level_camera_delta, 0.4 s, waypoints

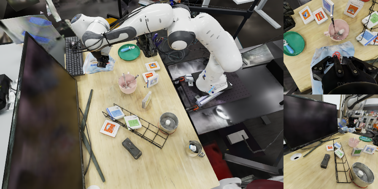R -218 813 697, 28 96 -7, -22 -1 -98, 14. Camera 991, 0 86 52, 100 0 0

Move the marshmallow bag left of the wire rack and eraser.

R500506500500500500487
